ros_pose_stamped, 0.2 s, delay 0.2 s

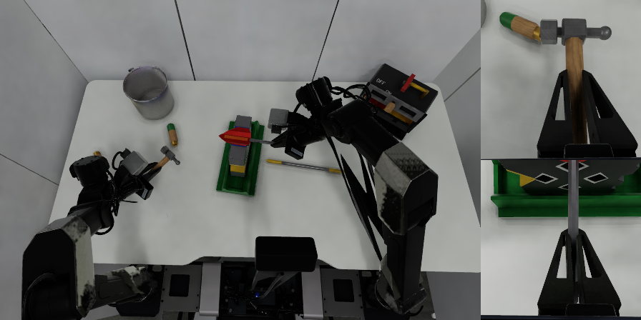R 349 -26 131, 9 63 -77, 99 -14 0, 8. L 297 295 77, 68 -50 -54, -66 -74 -14, 15. Camera 8 42 824, 39 3 -92, 3 -100 -2
right_pose: {position: {x: 0.3491, y: -0.0262, z: 0.1309}, orientation: {x: -0.710, y: -0.617, z: -0.256, w: 0.223}}
right_gripper: {position: 0.0079}
left_pose: {position: {x: 0.2965, y: 0.2947, z: 0.0766}, orientation: {x: 0.808, y: -0.344, z: 0.465, w: 0.110}}
left_gripper: {position: 0.0150}

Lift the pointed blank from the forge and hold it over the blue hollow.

right_gripper: {position: 0.0000}
left_pose: {position: {x: 0.2941, y: 0.3171, z: 0.0514}, orientation: {x: 0.836, y: -0.288, z: 0.449, w: 0.131}}
left_gripper: {position: 0.0000}
